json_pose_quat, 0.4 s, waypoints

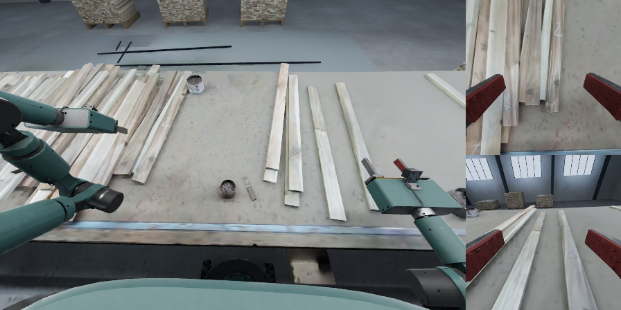R 504 -415 160, 99 2 -16, 1 -100 -3, 86. L 577 417 206, 50 0 -87, 0 -100 0, 86. Base. Head 3 58. Camera 260 3 571, 54 4 -84, 4 -100 -3
{"right": {"position": [0.504, -0.415, 0.160], "rotation": [0.015, -0.762, 0.005, -0.647], "gripper": 0.086}, "left": {"position": [0.577, 0.417, 0.206], "rotation": [0.001, -0.966, -0.001, -0.259], "gripper": 0.086}, "base": [0.000, 0.000, 0.000], "head": [0.051, 1.009]}

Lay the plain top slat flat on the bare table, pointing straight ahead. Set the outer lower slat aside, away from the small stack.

{"right": {"rotation": [0.015, -0.762, 0.005, -0.648]}, "base": [0.005, -0.001, -0.009]}
